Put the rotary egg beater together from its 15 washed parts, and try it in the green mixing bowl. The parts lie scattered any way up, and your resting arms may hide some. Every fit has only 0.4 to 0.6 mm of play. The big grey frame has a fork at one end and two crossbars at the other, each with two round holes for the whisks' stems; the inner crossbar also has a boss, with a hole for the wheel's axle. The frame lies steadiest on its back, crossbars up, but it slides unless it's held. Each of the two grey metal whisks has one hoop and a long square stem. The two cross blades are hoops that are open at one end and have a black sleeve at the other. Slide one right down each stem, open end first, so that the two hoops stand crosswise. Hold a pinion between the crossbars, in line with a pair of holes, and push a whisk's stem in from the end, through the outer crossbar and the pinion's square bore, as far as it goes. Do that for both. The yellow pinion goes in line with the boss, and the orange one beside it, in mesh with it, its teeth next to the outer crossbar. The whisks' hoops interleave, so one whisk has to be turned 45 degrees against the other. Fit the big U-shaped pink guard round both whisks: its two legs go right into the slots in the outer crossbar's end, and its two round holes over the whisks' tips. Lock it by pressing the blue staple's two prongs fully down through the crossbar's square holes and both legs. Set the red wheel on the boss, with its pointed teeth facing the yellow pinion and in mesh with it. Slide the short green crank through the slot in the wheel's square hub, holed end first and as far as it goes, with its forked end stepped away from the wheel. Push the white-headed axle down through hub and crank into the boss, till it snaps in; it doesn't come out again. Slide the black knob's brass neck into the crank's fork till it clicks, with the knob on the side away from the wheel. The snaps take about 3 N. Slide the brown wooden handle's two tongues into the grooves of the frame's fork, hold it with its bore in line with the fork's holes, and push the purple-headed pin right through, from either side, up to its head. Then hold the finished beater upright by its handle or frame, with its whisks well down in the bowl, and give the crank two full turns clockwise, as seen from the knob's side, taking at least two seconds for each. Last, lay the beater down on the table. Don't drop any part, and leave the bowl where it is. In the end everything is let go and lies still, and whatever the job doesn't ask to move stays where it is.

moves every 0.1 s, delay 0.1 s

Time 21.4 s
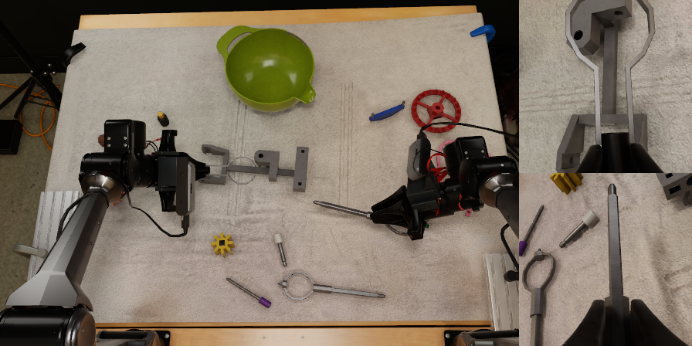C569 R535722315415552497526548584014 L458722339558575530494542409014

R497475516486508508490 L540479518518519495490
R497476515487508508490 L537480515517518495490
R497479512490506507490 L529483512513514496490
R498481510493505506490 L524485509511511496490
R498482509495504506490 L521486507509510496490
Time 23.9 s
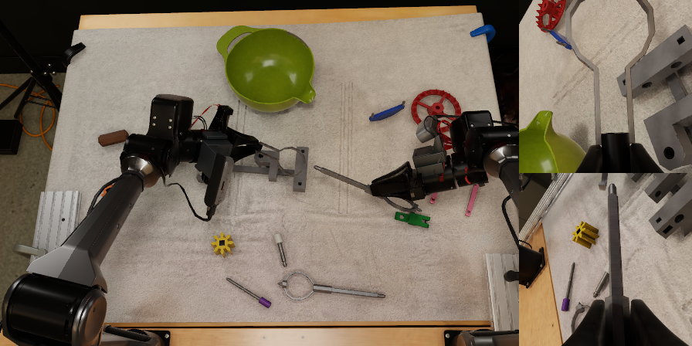C569 R534711323409541497531573561014 L482714346576559527469570435014

hold
L511499495
L522500490
L530500486
L531502485
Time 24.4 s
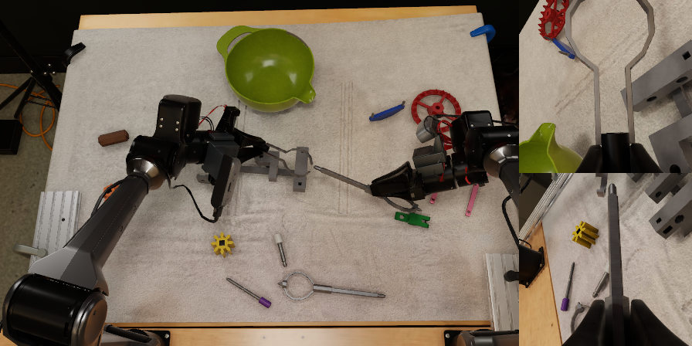C569 R534711323409541497530573562014 L486713345577558526469570435014

L528502486
L524502488
L519502490
L511502494
L508502495
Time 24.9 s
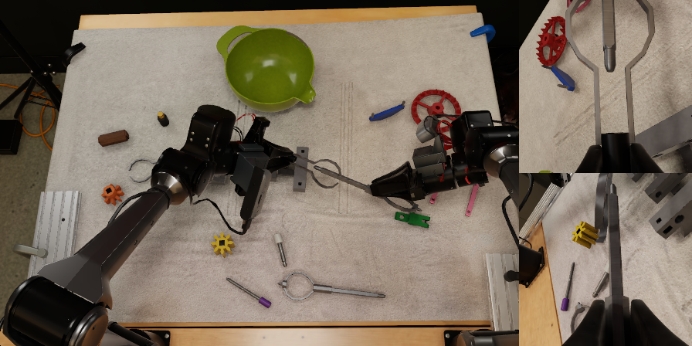C569 R534711323409541497530573562014 L498713339577558525469570435014

L507502496
L507502495
L506502495
L505502496
L505502496
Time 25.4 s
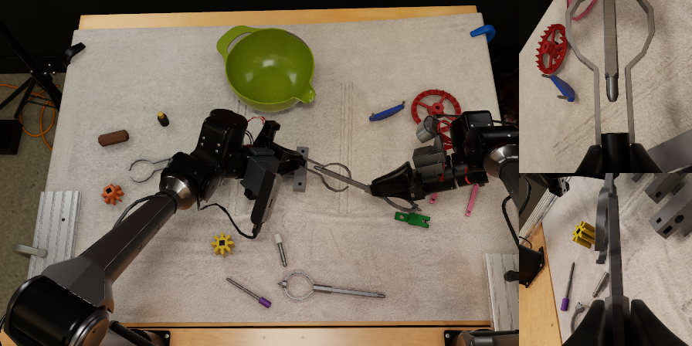C569 R534711323409541497530573562014 L502713338577558525469569435014

L505502496
L503502497
L501502499
L498502500
L498502500
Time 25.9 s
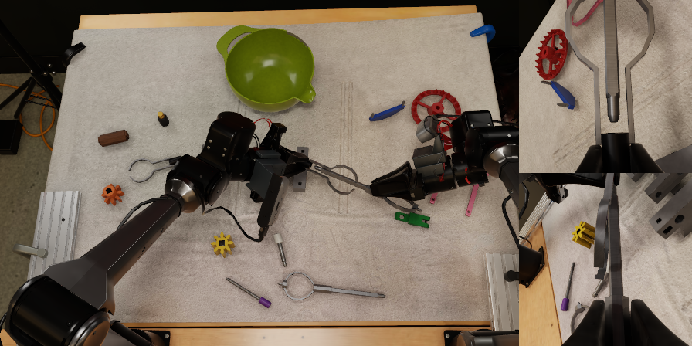C569 R534711323409541497530573562014 L504713336577558525469569435014

L498502500
L498502500
L498502500
L498501499
hold
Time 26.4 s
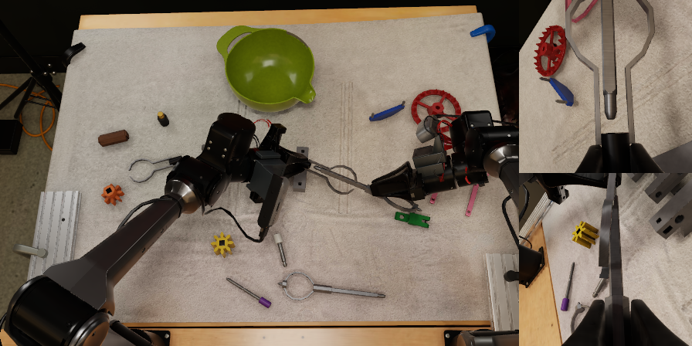C569 R534711323409541497530573562014 L504713336576559527469569435014

hold
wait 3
L502499500500501501490
L504498500
L504498501
L503498502
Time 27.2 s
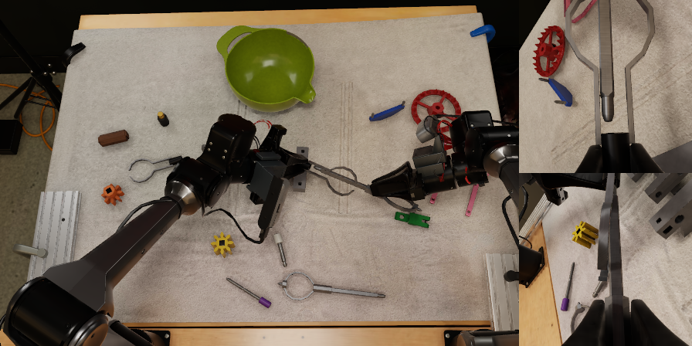C569 R534711323409541497530573562014 L504713336576559527468569435014

L501498502
L501499502
hold
hold
hold
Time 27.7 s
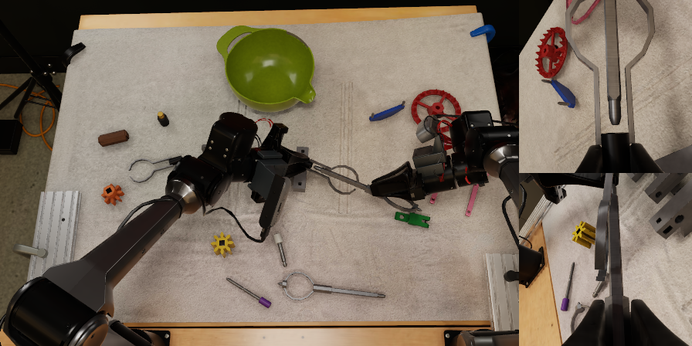C569 R534711323409541497530573562014 L504712336576559527468570436014

hold
L500502500
L500502500
hold
hold
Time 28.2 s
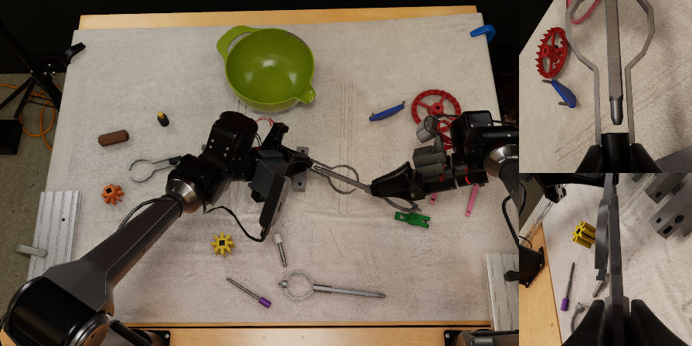C569 R534711323409541497530573562014 L504712336576559526468570436014

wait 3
L501500499
L502500499
L502500498
L502500499
hold
L501500500
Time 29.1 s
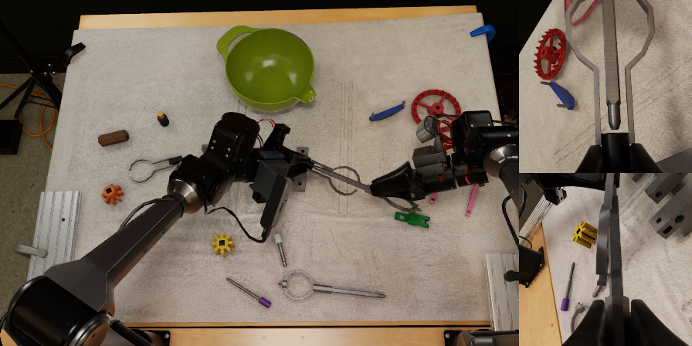C569 R534711323409541497530573562014 L505713336576560526467570436014

L502500500
L502500499
hold
L502499500
hold
L502499500
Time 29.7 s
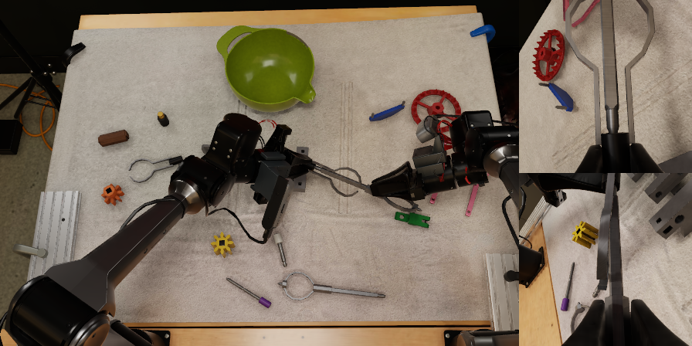C569 R534711323409541497530573562014 L505713336576560526467569436014

L504499499
L506499497
L507499496
L508499495501499501490
L508498495502497503490
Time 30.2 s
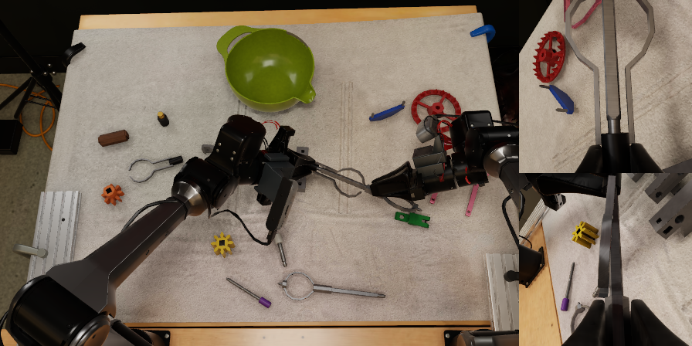C569 R534711323409541497530572562014 L507713335575560527467569436014

L508498495503496504490
L505497496502496504490
L505497496502498502490
L506497495
L505497495
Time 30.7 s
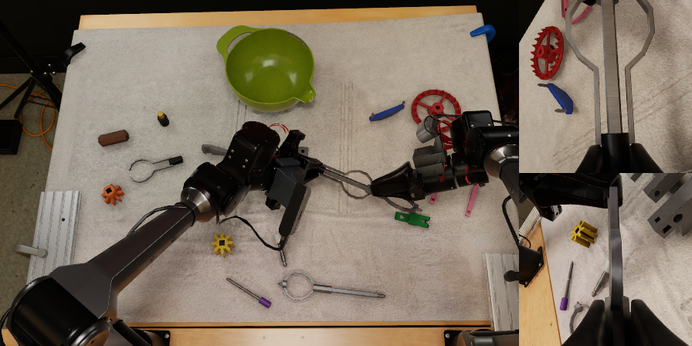C569 R534711323409541497531572562014 L510713334571563531467569436014

L506497495
L507497495
L507497495
L508497494
L509498494
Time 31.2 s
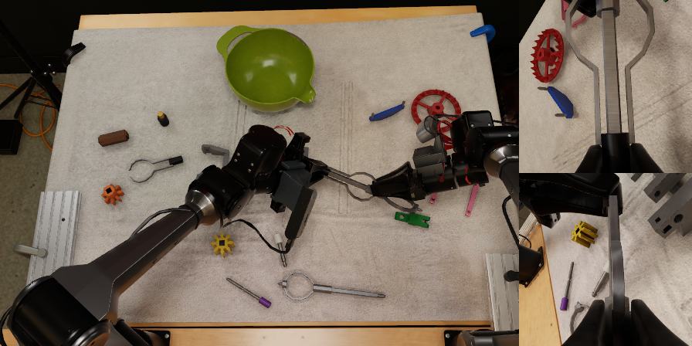C569 R534711323409541497531572562014 L512713332571563532467569436014

L508498494
L509498494
L510499494
L509499494
L509499494
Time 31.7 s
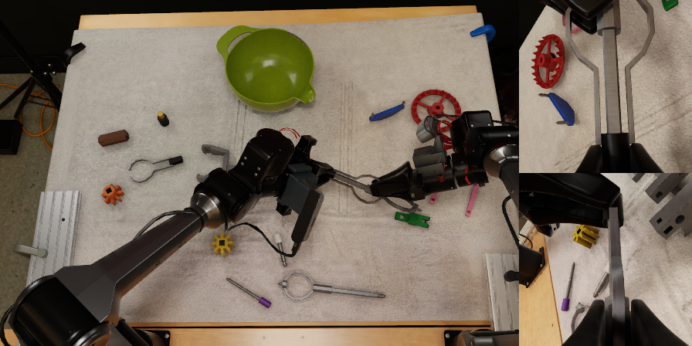C569 R534711323409540497530573562014 L515713331571563532467570436014

L509499494
L509499495
L509499495
L509499494
L508499495
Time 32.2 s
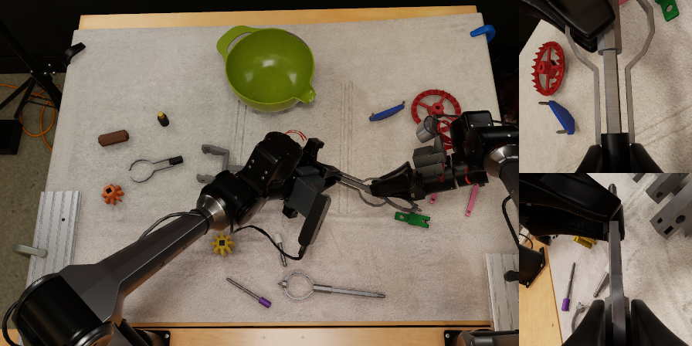C569 R534711323409540497530573562014 L517713330571563532467570436014

L509499495
L510499494
L509499495
L509499495
L509499495
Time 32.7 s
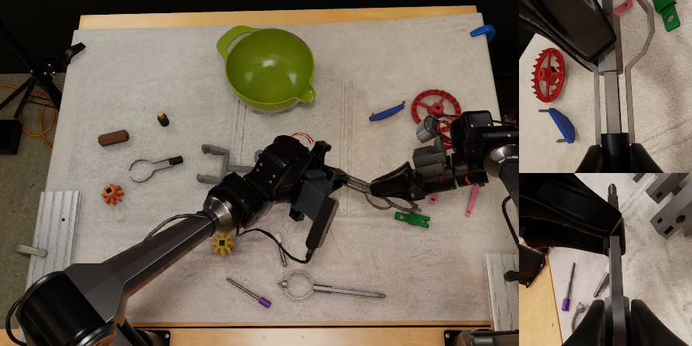C569 R534711323409540497530573562014 L520713328571563532467570436014

L508499495
L508499495
L509499495
L509499495
L509499495
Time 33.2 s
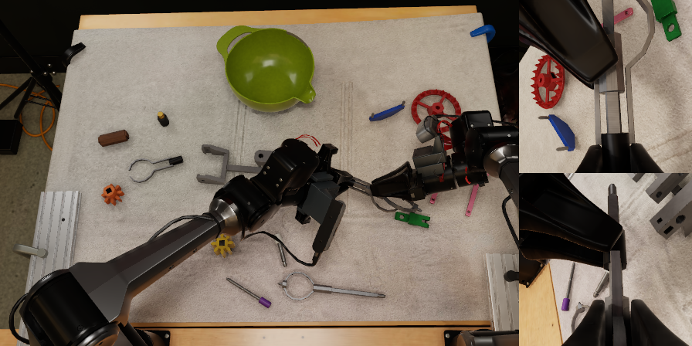C569 R534711323409540497530573562014 L523713327571563532467570436014

L509499495
L508499495
L508499495
L509499494
L508499495
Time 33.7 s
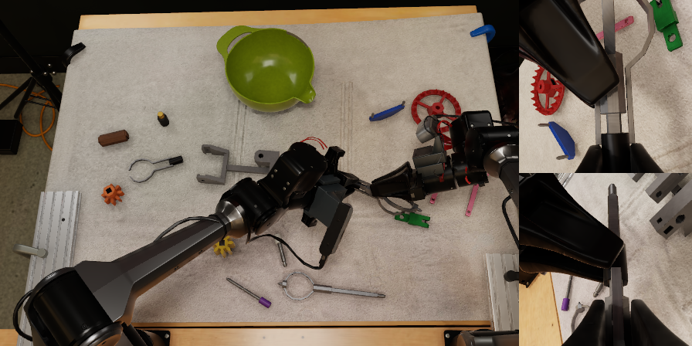C569 R534711323409541497530573562014 L525713326571563532467570436014

L509499495
L509499494
L509499494
L508498494
L505498495
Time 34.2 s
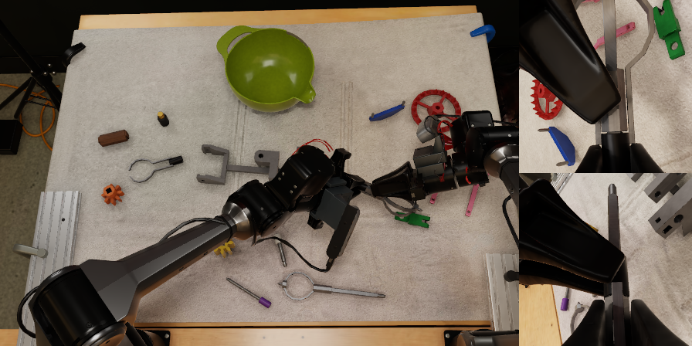C569 R534711323409541497531572562014 L528713325570563533467570436015

L504498496
L504498496
L504498496
L504498496
L504498496
L504499496
L504498496
L500500500500500500490
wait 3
L500500500500500500514
L499501501500499500512
L499501501500499500509
L494502507
